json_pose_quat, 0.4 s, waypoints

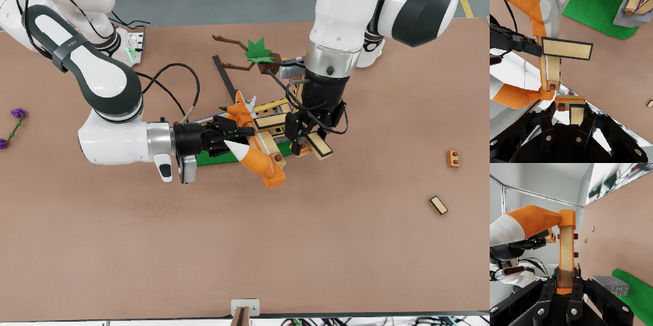R 567 31 414, -14 96 -24, 20 -21 -96, 31. L 617 161 462, 46 -9 -88, -42 85 -31, 63. Camera 867 30 1046, -34 -1 -94, 2 100 -2
{"right": {"position": [0.567, 0.031, 0.414], "rotation": [0.614, -0.779, -0.125, -0.006], "gripper": 0.031}, "left": {"position": [0.617, 0.161, 0.462], "rotation": [0.218, -0.250, 0.937, -0.105], "gripper": 0.063}}

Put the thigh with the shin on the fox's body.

{"right": {"rotation": [0.615, -0.779, -0.125, -0.006], "gripper": 0.000}, "left": {"position": [0.618, 0.134, 0.468], "rotation": [0.209, -0.213, 0.947, -0.122], "gripper": 0.023}}
